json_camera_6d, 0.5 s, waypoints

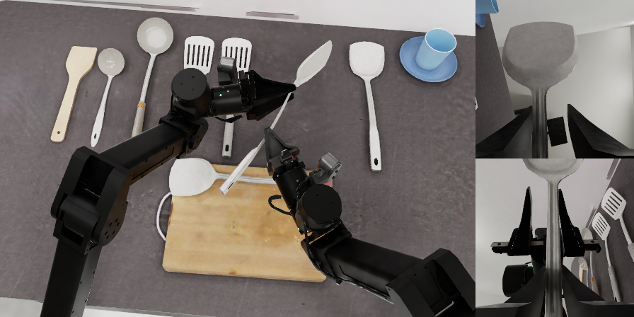R 57 -45 764, -40 -86 32, 10 30 95, 16. L 94 -124 775, 99 -12 -7, -10 -28 -95, 35. Camera 854, 2 -43 -90
{"right": {"position": [0.057, -0.045, 0.764], "rotation": [0.913, -0.406, 0.037, 0.097, 0.305, 0.947], "gripper": 0.016}, "left": {"position": [0.094, -0.124, 0.775], "rotation": [-0.091, -0.952, 0.291, -0.101, -0.282, -0.954], "gripper": 0.035}}

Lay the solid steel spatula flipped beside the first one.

{"right": {"position": [0.106, -0.070, 0.811], "rotation": [0.755, -0.633, -0.170, 0.499, 0.388, 0.775], "gripper": 0.000}, "left": {"position": [-0.090, -0.082, 0.769], "rotation": [-0.484, -0.811, 0.328, -0.021, -0.364, -0.931], "gripper": 0.035}}
